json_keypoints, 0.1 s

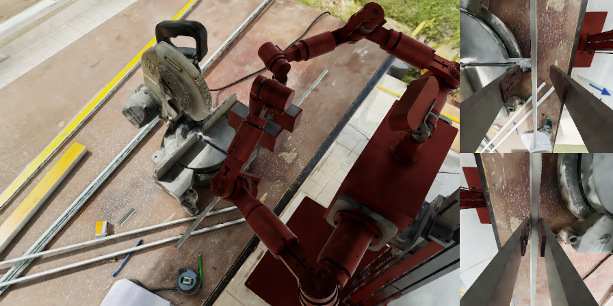R 371 -36 138, -1 0 -100, 100 -1 -1, 12. L 368 85 184, 1 -1 -100, -100 1 -1, 44. Camera 58 627 1139, 32 -43 -84, -80 -59 0
{"right": {"points": [372.0, -36.5, 257.6, 354.9, -35.8, 137.7, 387.0, -36.1, 137.4]}, "left": {"points": [367.7, 85.8, 303.6, 336.5, 85.1, 183.4, 400.3, 84.3, 183.8]}}

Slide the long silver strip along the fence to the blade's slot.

{"right": {"points": [371.1, -36.4, 257.7, 360.0, -35.6, 137.8, 380.0, -36.0, 137.6]}, "left": {"points": [368.7, 86.5, 297.2, 338.0, 85.8, 177.0, 400.4, 85.2, 177.3]}}
